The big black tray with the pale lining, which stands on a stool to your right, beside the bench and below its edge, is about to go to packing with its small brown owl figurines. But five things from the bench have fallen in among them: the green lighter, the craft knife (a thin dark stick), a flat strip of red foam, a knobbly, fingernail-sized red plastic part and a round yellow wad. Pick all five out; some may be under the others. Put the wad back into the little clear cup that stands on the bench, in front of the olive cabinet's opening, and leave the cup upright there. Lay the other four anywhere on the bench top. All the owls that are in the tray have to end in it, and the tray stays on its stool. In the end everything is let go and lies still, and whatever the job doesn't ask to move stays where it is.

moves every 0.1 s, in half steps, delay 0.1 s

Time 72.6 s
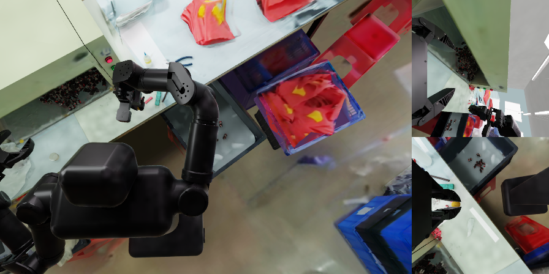C577 R425768347500600500401500510014e496670319 L323732310533529590594501465094e356738193

R484524504
R487526501e499542506
R491528502e502546507
R492528498
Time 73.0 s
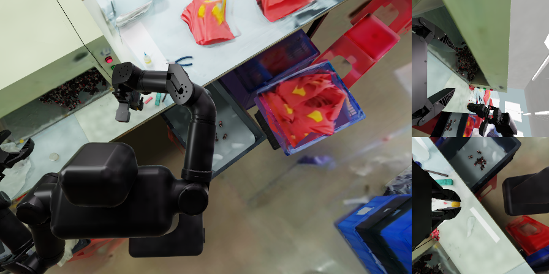C577 R423773349501600501400501510014e494675320 L323732310533529590594501465094e356738193

R496524501
R496520499
R496520499e506532501
R496512499500500500519e508528502
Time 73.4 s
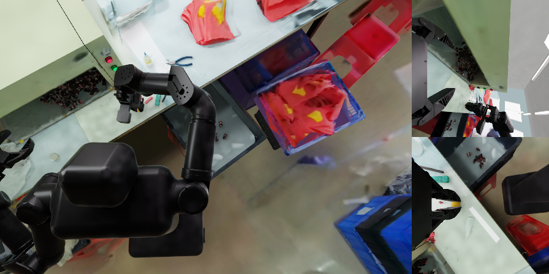C577 R422777349500600500400500510014e494680321 L323732310533529590594501465094e356738193

R495504497500502502519
R498498501500500500516
R500500500500500500507
hold
